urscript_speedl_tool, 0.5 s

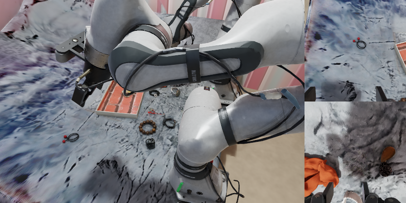R 124 680 1074, 5 98 -19, 97 -1 24, 48. L -198 379 461, -42 89 19, 40 -1 92, 89. Camera 767, 0 66 76, 100 0 0

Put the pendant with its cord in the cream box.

speedl(in_tool([0.023, 0.093, 0.028, 0.00, -0.05, 0.07]), a=5) # right
rq_move(119) # right
speedl(in_tool([0.000, 0.000, 0.000, 0.00, 0.00, 0.00]), a=5) # left
rq_move(2) # left
